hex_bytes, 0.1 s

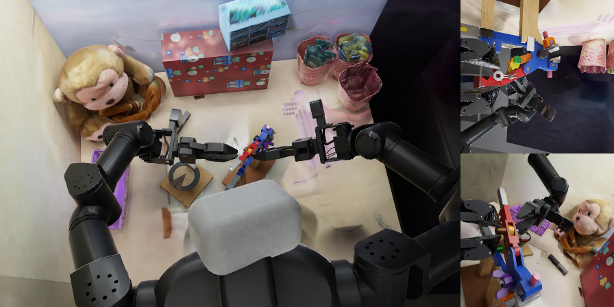R 63 1063 395, -91 41 1, 36 79 49, 13. L -8 1066 404, 100 0 -8, 0 -100 2, 29. Camera 1266, -2 93 35, 100 2 0

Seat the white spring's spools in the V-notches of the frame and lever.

800800800800800800FFF7CF89E7CE7E6818765AC6
